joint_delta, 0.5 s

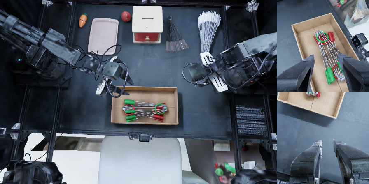R joints 20 -26 37 0 57 0, -103 -195 186, -12 33 -94, 94 35 0, 16. L joints -19 -15 41 9 9 -10, -141 69 209, -27 -77 -58, -95 32 1, 38. Camera -312 20 831, 25 2 -97, 4 -100 -1

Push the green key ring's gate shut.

R498500502500500499501 L500500500500500500502
